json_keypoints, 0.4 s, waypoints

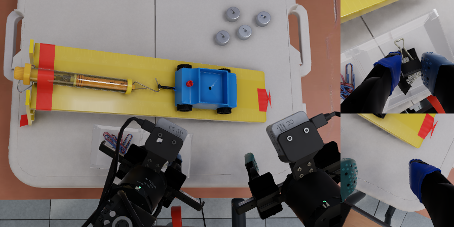R 231 -161 126, 51 26 -82, 44 -90 -1, 45. L 231 -14 63, 48 -28 -83, -51 -86 -1, 21. Camera 204 -35 638, 16 3 -99, 1 -100 -2
{"right": {"points": [168.8, -191.4, 224.3, 216.5, -131.5, 126.4, 244.6, -189.6, 125.9]}, "left": {"points": [173.4, 18.7, 163.4, 220.4, -31.8, 63.1, 241.0, 3.2, 63.4]}}

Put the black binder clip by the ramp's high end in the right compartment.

{"right": {"points": [169.6, -190.2, 225.3, 217.3, -130.3, 127.4, 245.5, -188.6, 126.8]}, "left": {"points": [173.5, 15.4, 153.2, 225.6, -26.9, 53.2, 235.9, -9.7, 53.3]}}
